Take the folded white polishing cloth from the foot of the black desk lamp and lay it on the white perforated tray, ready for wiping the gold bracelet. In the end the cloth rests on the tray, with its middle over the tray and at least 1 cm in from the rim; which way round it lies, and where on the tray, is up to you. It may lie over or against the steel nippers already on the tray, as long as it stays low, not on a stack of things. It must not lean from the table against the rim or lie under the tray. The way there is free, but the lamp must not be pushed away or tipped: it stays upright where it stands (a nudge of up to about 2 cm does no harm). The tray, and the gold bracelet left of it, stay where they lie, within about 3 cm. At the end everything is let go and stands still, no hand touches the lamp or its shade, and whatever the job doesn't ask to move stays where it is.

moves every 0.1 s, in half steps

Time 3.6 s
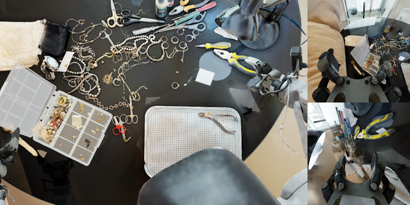C579 R571782330448562558527577442078e616749218 L397730280485528595599497516121e457756180

R504506526456548540500
R514520543464520513500e616446585
R525538557462508497500e637428622
R530546567457510492500e607428640
R525532552471508492500e567444607
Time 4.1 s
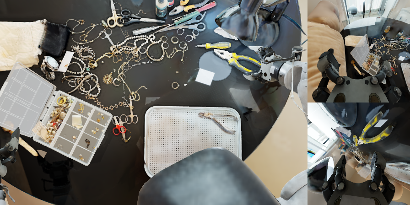C579 R573787340450572549503558418077e627743235 L397730280485528595599497516121e457756180

R520520559480506491500e529464593
R512522564478508495500
R509512560486508496500
R499508563488506497500e496476579
R492514560486506498500e491474581
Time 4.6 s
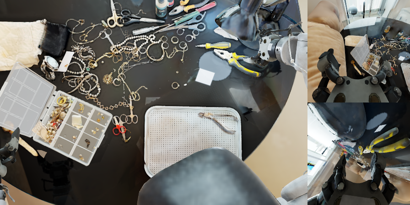C579 R575792353455581539499543410077e629737255 L397730280485528595599497516121e457756180

R499510558489506495500
R497502536496504498500
R488504528498502499500
R483512523e498478534
R482510523e502474536
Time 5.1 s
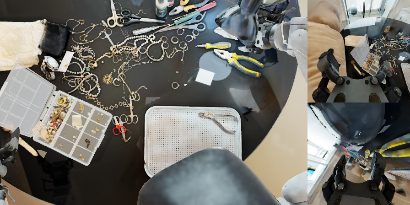C579 R572795361457583536497539408077e626734266 L397730280485528595599497516121e457756180

R495508517499500497500
R494506515
R491506511497502501500e499482522
R489504510e505476524
R499504513
